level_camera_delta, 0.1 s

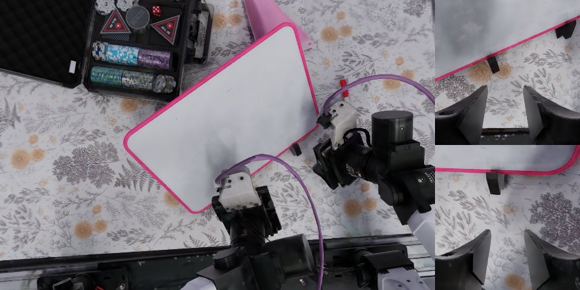R 215 696 13, -44 86 26, 77 22 60, 42. L 59 658 -65, 4 76 64, 94 -25 23, 42. Camera 754, -1 100 7, 100 1 0

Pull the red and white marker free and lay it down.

R542459531506517493510 L507414541513534478499
